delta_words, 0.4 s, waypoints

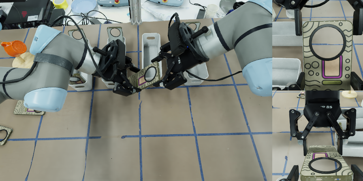R 37 425 255, -71 71 -1, -2 0 100, 87. L -14 472 255, 71 71 2, 3 0 -100, 76. Camera 693, -4 91 42, 100 5 0

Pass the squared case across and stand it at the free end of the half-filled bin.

R tipaway 0 close 48 L right 0 tipaway 0 close 40
